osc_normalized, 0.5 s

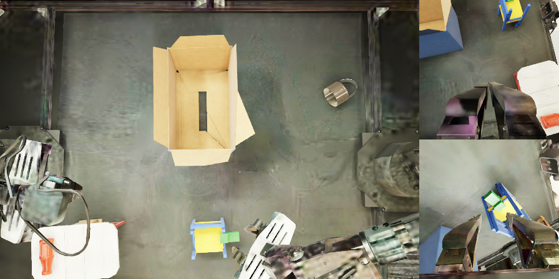R -156 -75 122, -2 33 -94, -79 58 22, 39. L -45 234 265, -8 -48 -87, -98 18 -1, 0. Camera -11 -10 848, 10 1 -99, 1 -100 -1

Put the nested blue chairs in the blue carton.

[0.014, 0.026, 0.097, -0.027, 0.198, -0.537, -0.53, -0.001, 0.000, 0.002, 0.000, 0.000, 0.000, 1.00]
